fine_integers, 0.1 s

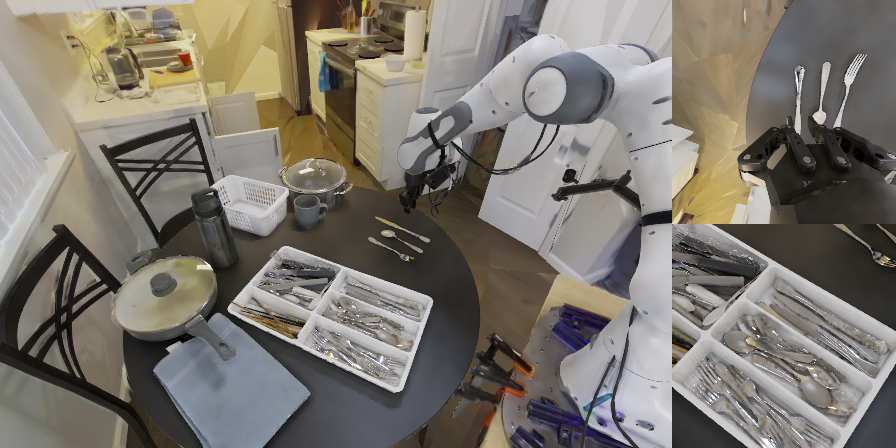R 609 -293 101, 2 -1 -100, 0 100 -1, 32. Camera 194 559 793, 51 -57 -64, -76 -65 -2
60884,-29285,10146,8,31177,-194,3209

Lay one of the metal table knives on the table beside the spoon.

58965,-28271,14611,-1,31408,74,3145
